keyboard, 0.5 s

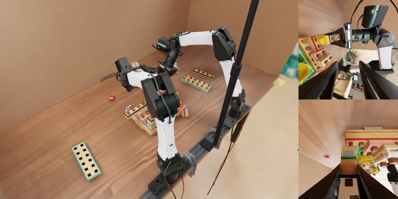R 68 775 943, -39 85 -35, 67 1 -74, 31. L 28 669 856, 71 29 64, 24 -96 17, 49. Camera 912, 0 70 71, 100 0 0

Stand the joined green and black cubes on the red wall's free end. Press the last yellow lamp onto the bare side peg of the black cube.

R> f1 s1 x12 L> r1
